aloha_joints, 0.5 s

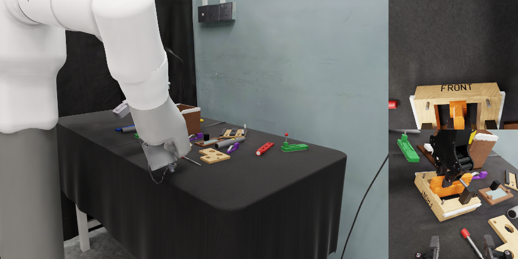R joints 29 81 -92 -103 20 -38 -17, 318 -223 60, 65 71 -28, 76 -54 37, 53. L joints -90 -7 118 -76 12 -1 -64, 383 -94 53, 22 0 -98, 1 100 0, 11. Camera -209 -975 360, 61 75 -26, 77 -63 -1
[-1.567, -0.121, 2.053, -1.327, 0.213, -0.025, -1.122, 0.16, 0.499, 1.411, -1.606, -1.790, 0.357, -0.662, -0.293, 0.76]

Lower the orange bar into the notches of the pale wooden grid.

[-1.530, -0.122, 2.054, -1.302, 0.236, -0.029, -1.114, 0.00, 0.499, 1.411, -1.606, -1.790, 0.357, -0.662, -0.293, 0.76]
